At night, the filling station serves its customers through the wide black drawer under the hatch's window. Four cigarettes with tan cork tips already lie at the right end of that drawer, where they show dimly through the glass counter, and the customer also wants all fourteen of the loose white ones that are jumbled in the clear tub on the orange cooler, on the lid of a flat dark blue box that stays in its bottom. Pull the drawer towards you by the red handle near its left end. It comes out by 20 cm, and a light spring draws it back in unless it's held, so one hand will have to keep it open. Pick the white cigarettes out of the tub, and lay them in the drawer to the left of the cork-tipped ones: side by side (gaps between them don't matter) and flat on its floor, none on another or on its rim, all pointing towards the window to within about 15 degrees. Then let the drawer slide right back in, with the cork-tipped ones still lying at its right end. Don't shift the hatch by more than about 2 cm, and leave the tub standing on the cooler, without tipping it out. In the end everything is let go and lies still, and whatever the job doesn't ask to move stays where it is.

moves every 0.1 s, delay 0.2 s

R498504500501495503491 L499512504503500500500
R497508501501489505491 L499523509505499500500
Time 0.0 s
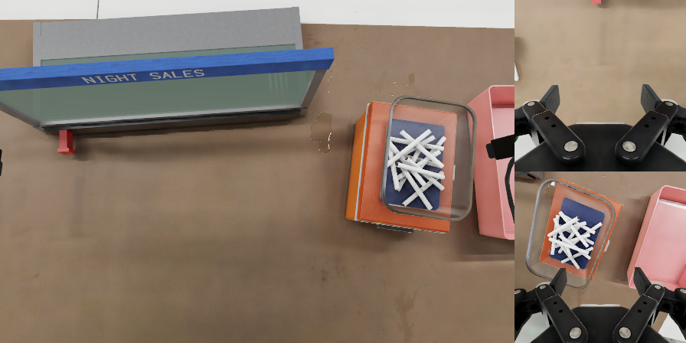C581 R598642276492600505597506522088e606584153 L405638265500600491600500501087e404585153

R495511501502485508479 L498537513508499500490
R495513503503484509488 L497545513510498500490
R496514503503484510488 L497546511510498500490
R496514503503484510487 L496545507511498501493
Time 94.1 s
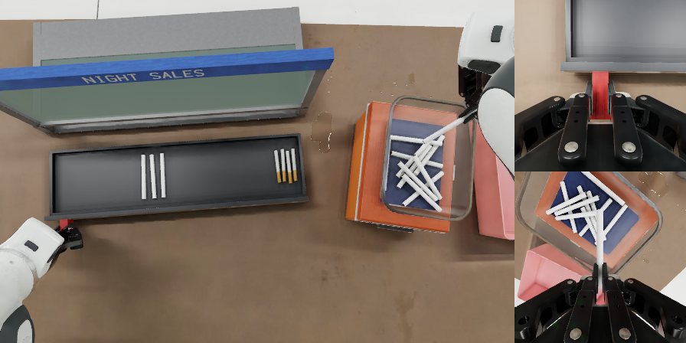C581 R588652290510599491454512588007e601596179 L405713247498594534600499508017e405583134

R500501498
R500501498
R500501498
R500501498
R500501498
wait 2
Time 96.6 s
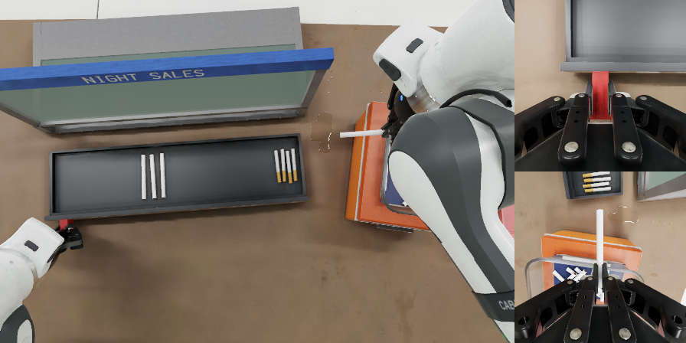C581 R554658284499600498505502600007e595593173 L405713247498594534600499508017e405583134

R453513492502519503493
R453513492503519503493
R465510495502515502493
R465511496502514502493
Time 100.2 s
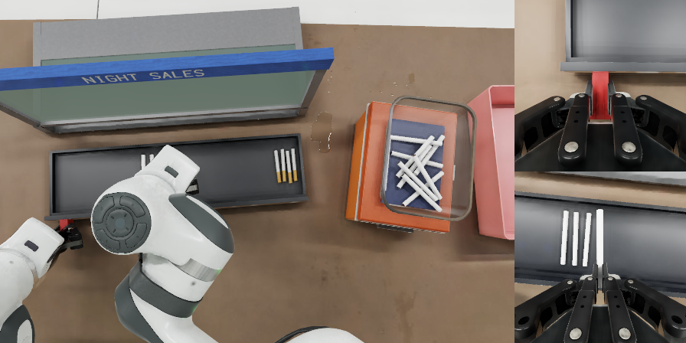C581 R460702267496597523599501512007e555619177 L405713247498594534600499508017e405583134

R495523512504504499493
R496520509504502499493
R497518507504502498493
R497517506504502499493
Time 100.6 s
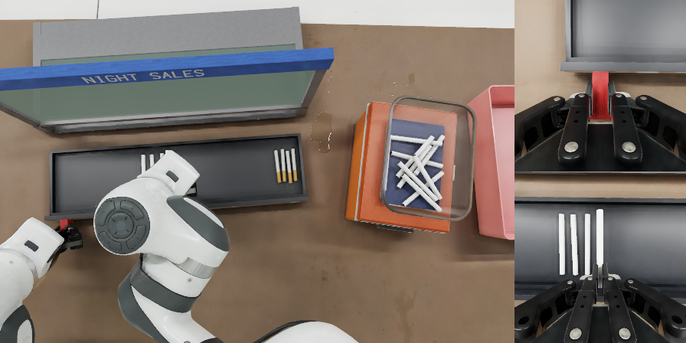C581 R460708268496597524600502509007e553621178 L405713247498594534600499508017e405583134

R497515505503502498493
R498515505503502498493
R498515505503502498493
R498516505503502499493
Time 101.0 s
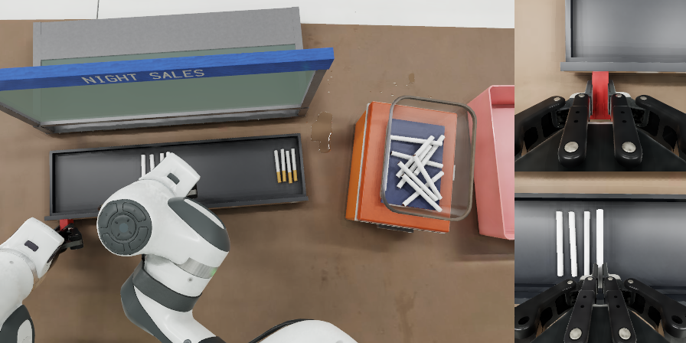C581 R460711268496597524600501509007e553622178 L405713247498594534600499508017e405583134

R497517505504501499493
R497515505504501499493
R498512506504502498493
R498509506503502498493
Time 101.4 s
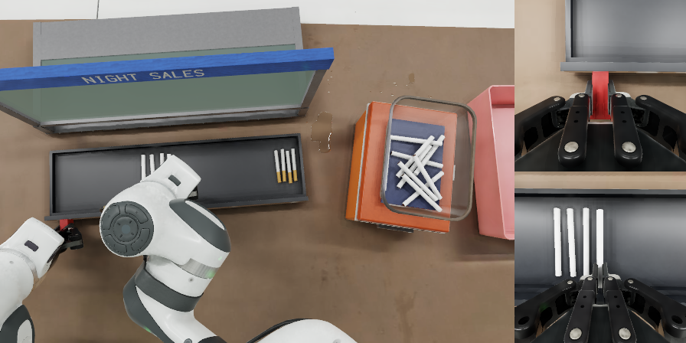C581 R460713267496597525600502509007e553622178 L405713247498594534600499508017e405583134

R497508507503502498493
R497507507503502498493
R497507507503502498493
R497507506503501499493
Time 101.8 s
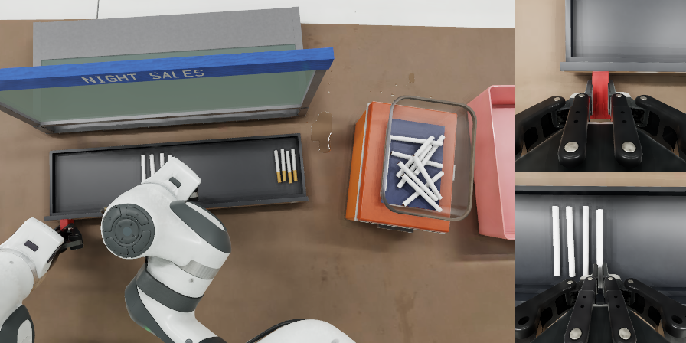C581 R460714267497597525600501508007e553622178 L405713247498594534600499508017e405583134

R496505505
R496502505
R496500503
R498499502
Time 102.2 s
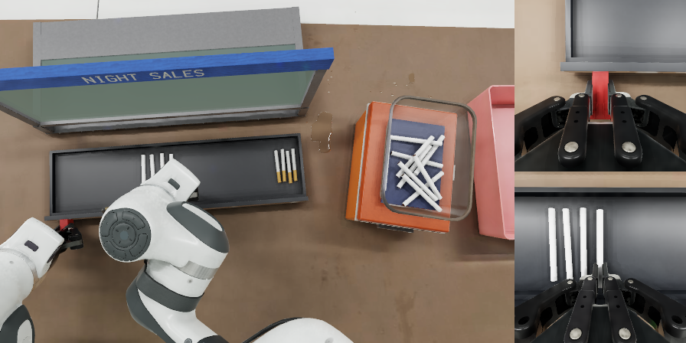C581 R459716268498596528600500507007e552624178 L405713247498594534600499508017e405583134

hold
hold
hold
hold
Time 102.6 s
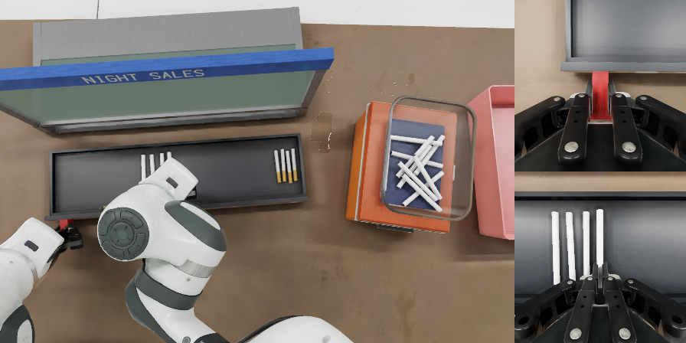C581 R459715269498596528600500507007e552625178 L405713247498594534600499508017e405583134

R501500499499500500514
R501500499499500500507
R501500499499500500507
hold
hold
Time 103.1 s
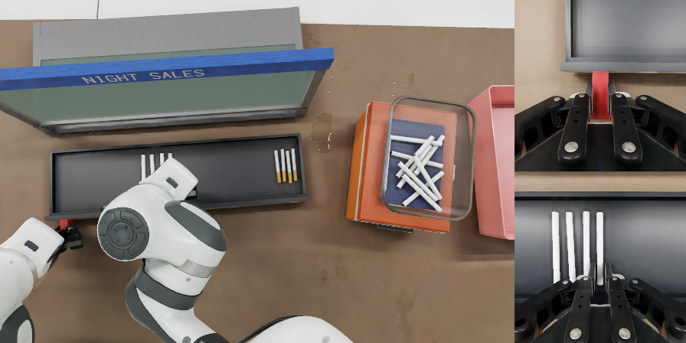C581 R459715269498596528600500507015e552625178 L405713247498594534600499508017e405583134

hold
hold
hold
hold
hold
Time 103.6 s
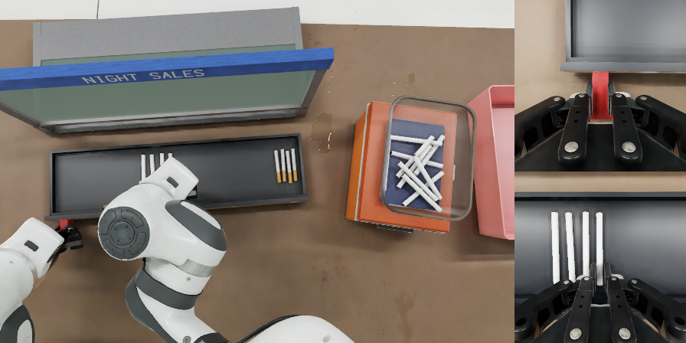C581 R459715269498596528600500507014e552625179 L405713247498594534600499508017e405583134

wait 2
R500487500
R500475500
R511457500501495501500
R523444500501490503500
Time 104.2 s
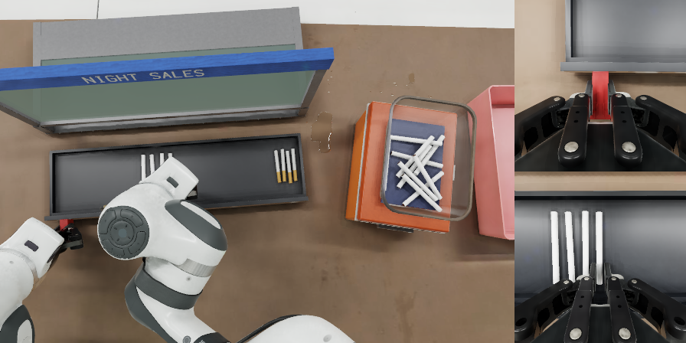C581 R459714269498596528600500507014e553623178 L405713247498594534600499508017e405583134

R542438499501488503500
R559439496500488503500
R569445492500489503500
R573451487499490503500
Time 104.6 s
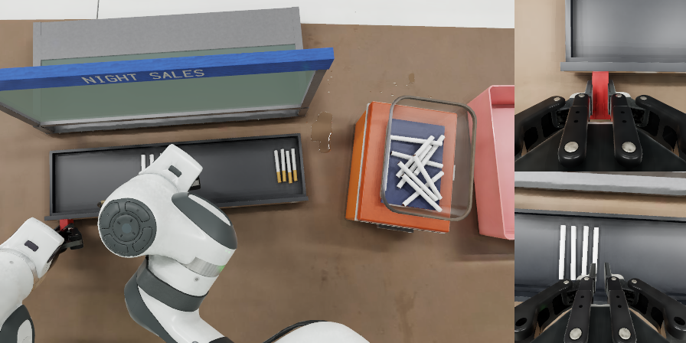C581 R467695274493595530599502517014e561613176 L405713247498594534600499508017e405583134

R573455484499491503500
R573458484499492504500
R572459485499492504500
R572460486499492504500
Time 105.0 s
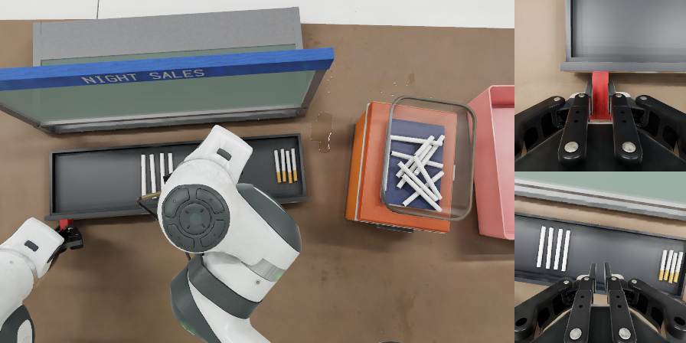C581 R485682275491595530597502524014e574600171 L405713247498594534600499508017e405583134

R565466487499493504500
R557471487499493505500
R550476487499494505500
R536485488500495504500
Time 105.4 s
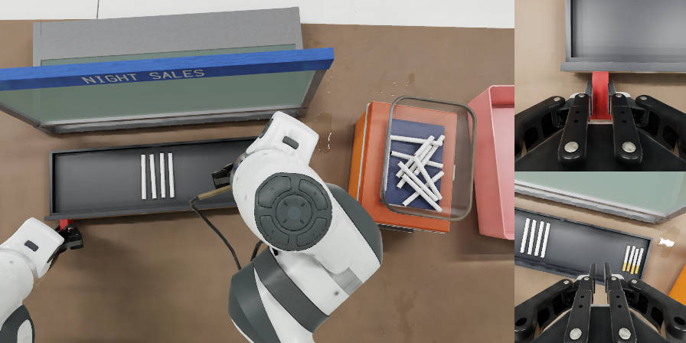C581 R504670275487595529595503531014e585591163 L405713247498594534600499508017e405583134

R536486489500495504500
R538486491500495504500
R544484493500494505500
R539486493500496505500
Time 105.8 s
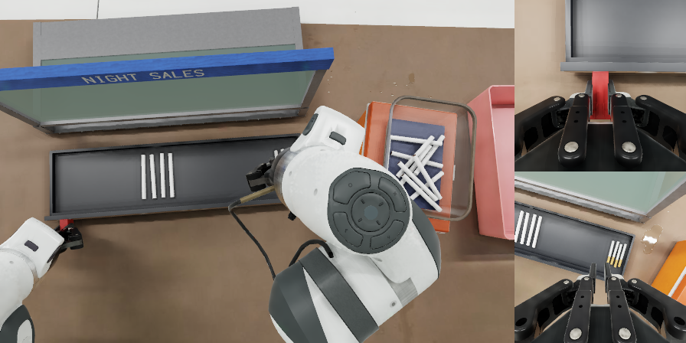C581 R516664274485595528593504537014e592587157 L405713247498594534600499508017e405583134

R541486492500496505505
R543486491500495505505
R547486491500494505505
R539489491500495504500
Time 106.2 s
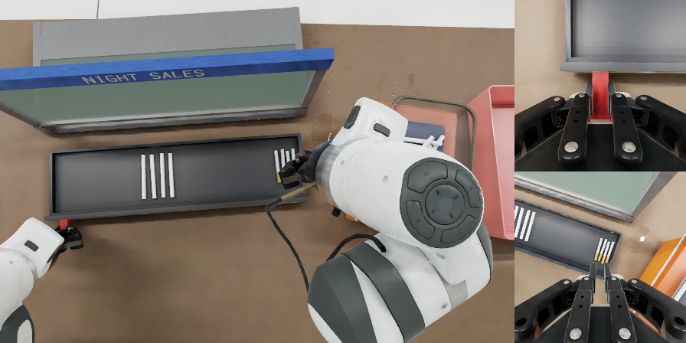C581 R526661275482594528591505540019e596585153 L405713247498594534600499508017e405583134

R541490490500495504500
R542492490500495505500
R547492490499494505500
R540494490499495505500
